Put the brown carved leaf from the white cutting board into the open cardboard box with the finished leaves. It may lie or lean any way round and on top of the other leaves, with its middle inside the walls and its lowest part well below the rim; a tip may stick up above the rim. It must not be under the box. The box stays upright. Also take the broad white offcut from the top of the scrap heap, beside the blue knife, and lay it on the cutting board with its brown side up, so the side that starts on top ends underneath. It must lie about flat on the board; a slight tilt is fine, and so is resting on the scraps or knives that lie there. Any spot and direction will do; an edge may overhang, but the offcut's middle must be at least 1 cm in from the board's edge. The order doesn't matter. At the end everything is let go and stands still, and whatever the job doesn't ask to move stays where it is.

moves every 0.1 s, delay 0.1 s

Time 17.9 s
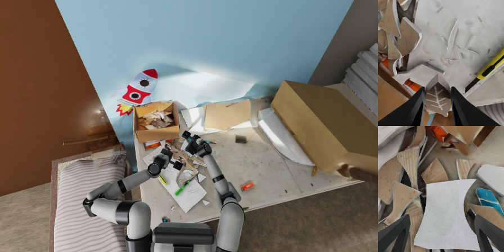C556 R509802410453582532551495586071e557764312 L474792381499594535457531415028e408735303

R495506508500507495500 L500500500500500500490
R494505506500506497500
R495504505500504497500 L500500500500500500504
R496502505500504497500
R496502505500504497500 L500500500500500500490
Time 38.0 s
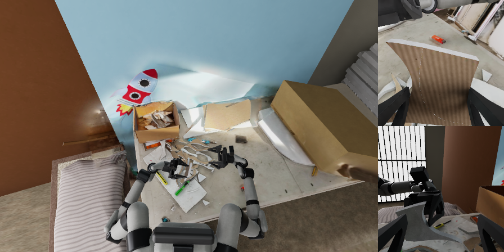C556 R535764374403476499499500600077e585770283 L508784358595528487482514403062e423775282

Re510490502 L504508482506507517490
Re511488502 L503508483507507517490
L503508483507506517490
L502508482506506517490e482477510
L502507482506507517490e483474513
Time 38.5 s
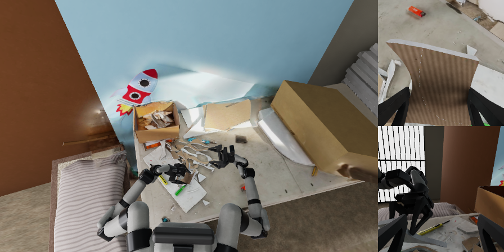C556 R535764375403476500500500600077e587767284 L509789349581556482467518407062e416768284

L501506485508506518490
Re508490502 L501506486508506517490
Re508490503 L502506483507507516490
L501507483506507517490e494475518
L502506483506507517490e496472522
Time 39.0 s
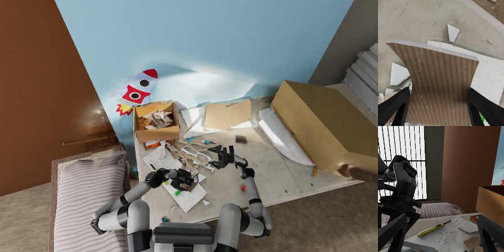C556 R535764374403476499499500600077e589765284 L510793341558579483452517414061e411759290

L500505488508506518490
L501507490508506517490
Re506492502 L503508487506507516490
Re506491503 L504511490506507516490e512475529
L503515492507506517490e516472533
